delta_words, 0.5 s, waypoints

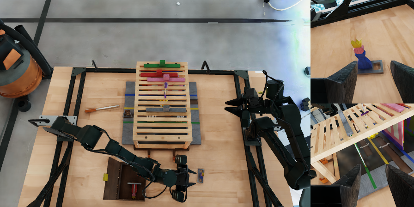R 310 833 363, -91 37 19, 32 31 90, 30. L 169 994 85, 91 42 -3, -12 19 -97, 39. Camera 1047, 0 91 41, 100 0 0

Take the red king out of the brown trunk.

R right 0 L left 76 up 10 near 13 tipaway 24 cw 10 tipleft 19 open 1
